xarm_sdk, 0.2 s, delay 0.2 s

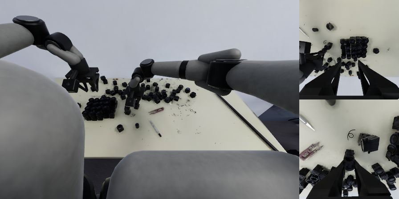R 488 141 50, 0 1 -100, 14 99 1, 25. L 422 319 204, 0 0 -100, 0 100 0, 44. Base. Camera 64 62 510, 69 0 -72, 0 -100 0
right.set_servo_cartesian([487.6, 140.9, 49.8, 179.7, -0.2, 171.9])
right.set_gripper_position(239)
left.set_servo_cartesian([421.6, 319.2, 204.4, 180.0, 0.2, -180.0])
left.set_gripper_position(411)
base.move(0.0, 0.0, 0.0)

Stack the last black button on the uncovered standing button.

right.set_servo_cartesian([487.1, 140.4, 47.6, 179.8, -0.3, 171.9])
right.set_gripper_position(224)
left.set_servo_cartesian([421.6, 319.2, 204.1, 180.0, 0.2, -179.9])
left.set_gripper_position(420)
base.move(-0.1, 0.0, 0.0)
